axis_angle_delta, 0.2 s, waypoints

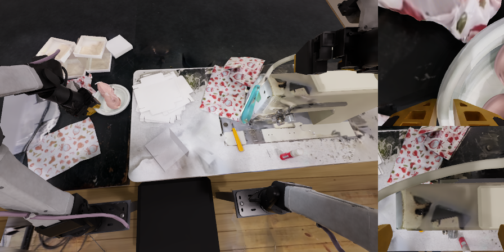R 277 -314 321, 47 0 -88, -1 -100 -1, 94. L 387 327 1, 20 -19 -96, 62 -74 28, 13. Camera 53 3 568, 38 -7 -92, -8 -100 4

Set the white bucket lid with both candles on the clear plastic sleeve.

right position: 0.0 0.0 0.0; gripper: 9.4
left position: 0.8 0.2 1.3; rotation: 0.19 -0.98 0.01 2.1; gripper: 0.0
